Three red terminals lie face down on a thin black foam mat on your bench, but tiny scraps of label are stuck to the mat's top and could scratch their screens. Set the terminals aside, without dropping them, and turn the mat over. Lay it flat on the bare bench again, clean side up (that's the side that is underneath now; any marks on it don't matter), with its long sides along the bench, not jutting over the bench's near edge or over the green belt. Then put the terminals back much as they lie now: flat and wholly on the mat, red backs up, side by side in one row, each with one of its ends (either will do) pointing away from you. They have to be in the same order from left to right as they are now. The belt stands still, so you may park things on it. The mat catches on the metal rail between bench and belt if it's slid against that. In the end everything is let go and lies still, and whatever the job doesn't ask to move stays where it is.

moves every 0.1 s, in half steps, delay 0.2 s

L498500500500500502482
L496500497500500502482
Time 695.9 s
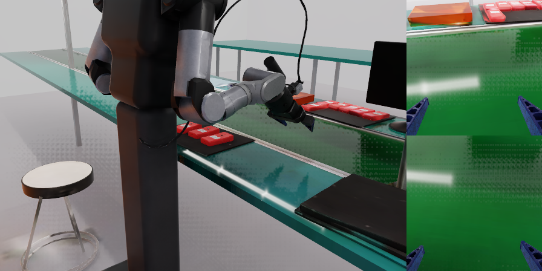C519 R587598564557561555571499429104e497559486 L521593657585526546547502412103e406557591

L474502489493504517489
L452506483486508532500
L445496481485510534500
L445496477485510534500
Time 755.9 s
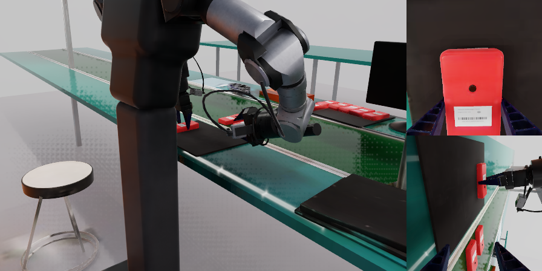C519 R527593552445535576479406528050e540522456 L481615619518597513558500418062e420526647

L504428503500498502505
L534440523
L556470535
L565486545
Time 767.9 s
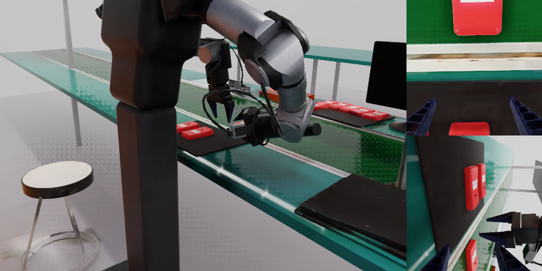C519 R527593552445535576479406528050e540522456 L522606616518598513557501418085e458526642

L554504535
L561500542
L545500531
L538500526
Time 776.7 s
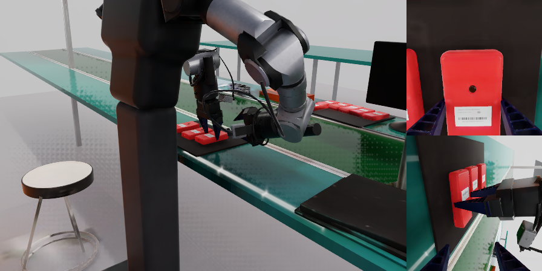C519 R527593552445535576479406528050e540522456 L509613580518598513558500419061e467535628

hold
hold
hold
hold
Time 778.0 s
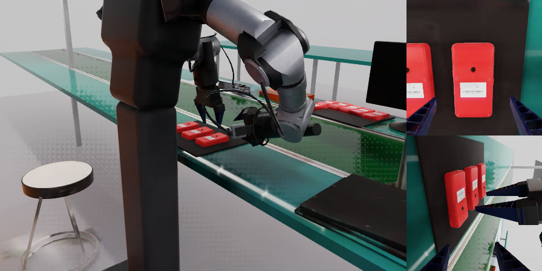C519 R527593552445535576479406528050e540522456 L509599580517598512559500419084e471528631

L504482503
L499498504
hold
hold
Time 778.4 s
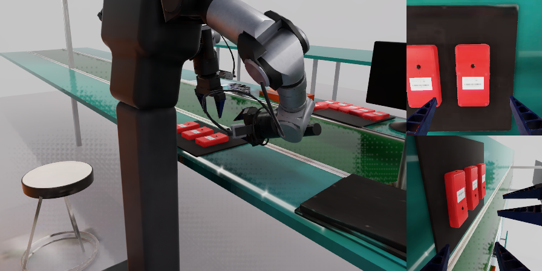C519 R527593552445535576479406528050e540522456 L509591580518598512558499419084e474523632

hold
hold
hold
hold
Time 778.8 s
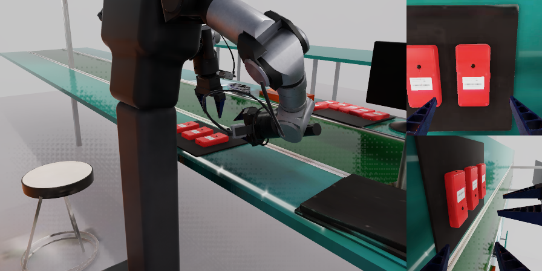C519 R527593552445535576479406528050e540522456 L509591580518598512558499419084e474523632

hold
hold
hold
hold
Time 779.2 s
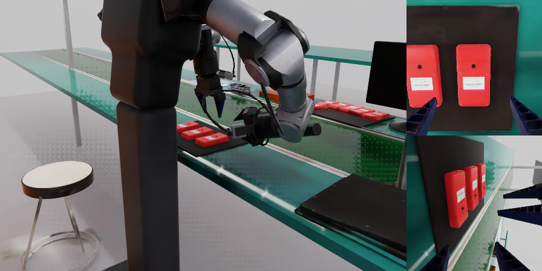C519 R527593552445535576479406528050e540522456 L509591580518598513559500419084e474523632

hold
hold
hold
hold
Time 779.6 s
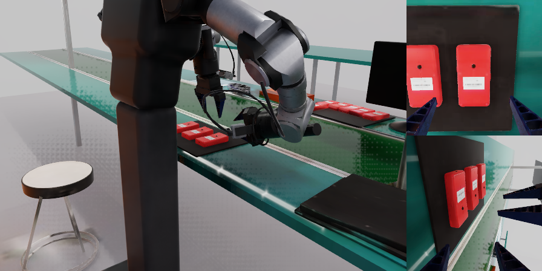C519 R527593552445535576479406528050e540522456 L509591580518598513559500419084e474523632

done
